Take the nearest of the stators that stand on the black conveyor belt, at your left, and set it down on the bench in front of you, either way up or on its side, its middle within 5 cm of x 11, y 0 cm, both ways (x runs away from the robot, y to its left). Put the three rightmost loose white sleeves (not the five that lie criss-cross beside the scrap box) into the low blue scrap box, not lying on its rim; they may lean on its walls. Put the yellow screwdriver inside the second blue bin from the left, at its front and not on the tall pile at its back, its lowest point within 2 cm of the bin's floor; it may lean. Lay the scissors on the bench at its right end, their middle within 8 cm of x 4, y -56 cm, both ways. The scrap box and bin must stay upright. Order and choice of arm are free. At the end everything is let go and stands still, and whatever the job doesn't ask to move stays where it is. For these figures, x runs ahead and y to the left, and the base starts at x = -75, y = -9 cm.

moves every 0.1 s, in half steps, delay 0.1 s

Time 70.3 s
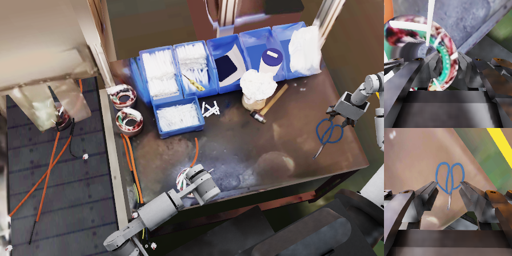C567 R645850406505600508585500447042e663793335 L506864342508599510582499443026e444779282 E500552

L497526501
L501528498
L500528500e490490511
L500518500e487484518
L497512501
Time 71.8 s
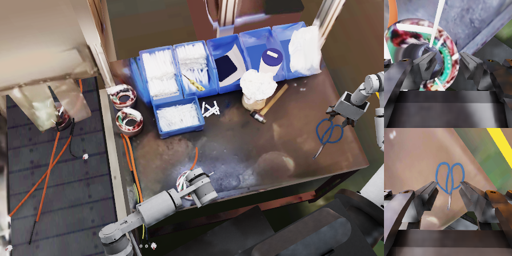C567 R645850406505600508585500447042e663793335 L506872342508599511582499443044e441776286 E500552

hold
hold
L500494500
L500488500
L500458500
L500428500
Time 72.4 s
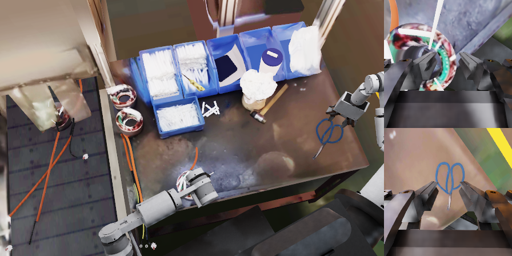C567 R645850406505600508585500447042e663793335 L507868342509599511582499442044e440774288 E500552

L499410502e473466536
L499402502e472458542
L489400495
L486404484496502503500
L470418462493500505500
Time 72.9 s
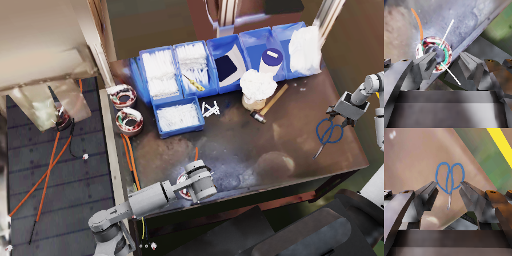C567 R645850406505600508585500447042e663793335 L505844340508599510581499442044e434767294 E500552

L458428445492500507500
L451434442492500507500e463478515
L452436440490500506500e463476515
L457444447492502507500
L464452452493500505500
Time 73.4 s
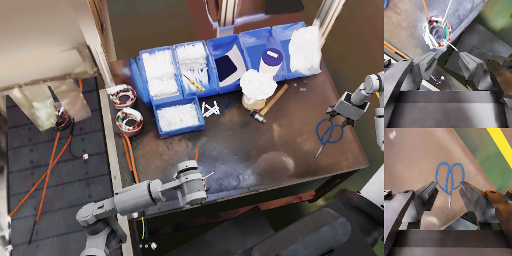C567 R645850406505600508585500447042e663793335 L494827325502600502582499442044e428763298 E500552

L480474474
L494492495
hold
hold
hold
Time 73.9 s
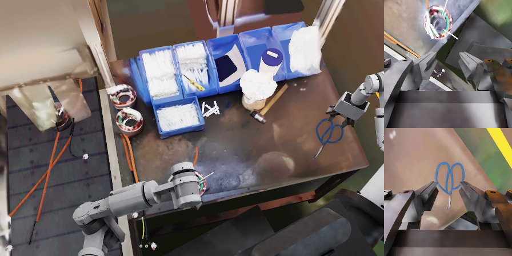C567 R645850406505600508585500447042e663793335 L491823322501600500582499442044e426762298 E500552

hold
hold
hold
hold
hold
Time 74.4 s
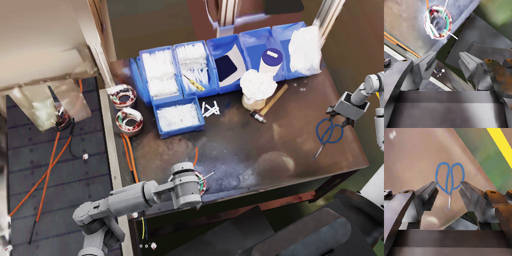C567 R645850406505600508585500447042e663793335 L491823322501600500582499442044e426762298 E500552

hold
hold
hold
hold
hold
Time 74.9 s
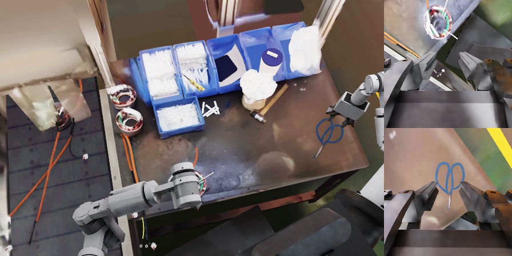C567 R645850406505600508585500447042e663793335 L491823322501600500582499442044e426762298 E500552

done
